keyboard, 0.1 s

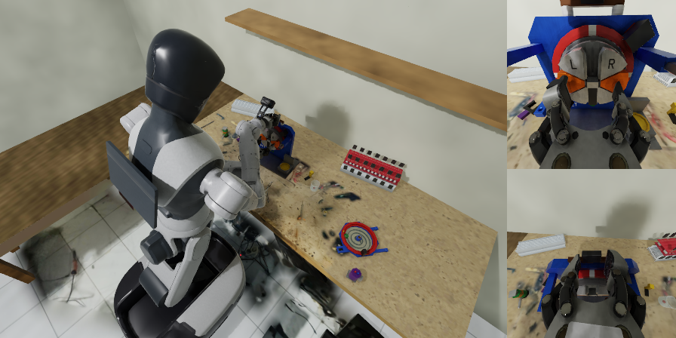R 121 858 1068, 58 25 77, 80 0 -60, 45. L 81 998 1020, 59 -14 80, 80 0 -59, 75. Camera 1164, 0 77 63, 100 0 0

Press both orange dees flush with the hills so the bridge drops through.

R> a5 r4 s6 L> a9 f3 s9 x1
